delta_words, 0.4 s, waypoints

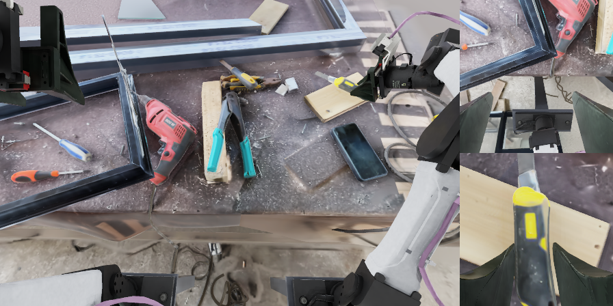R 379 525 490, -61 55 57, 64 -7 76, 39. L -270 254 228, 2 89 46, 100 -2 0, 87. Camera 570, -1 89 46, 100 1 0

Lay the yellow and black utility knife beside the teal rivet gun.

R left 118 up 49 near 120 tipnear 1 cw 27 tipleft 1 close 4 L right 0
